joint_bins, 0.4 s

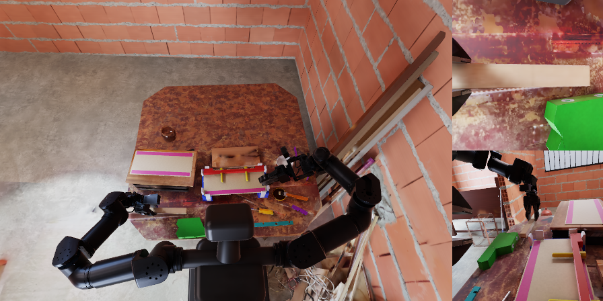R joints -97 -68 110 -90 -153 75 8, 341 -178 262, -17 90 -41, -4 -42 -91, 28. L joints -122 101 -149 -117 7 10 -63, 285 386 52, -2 -34 -94, -100 5 1, 28. Camera -90 4 1328, 49 -1 -87, -4 -100 -1

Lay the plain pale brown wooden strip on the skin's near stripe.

128 128 128 128 128 128 128 70 128 138 143 119 125 134 110 0
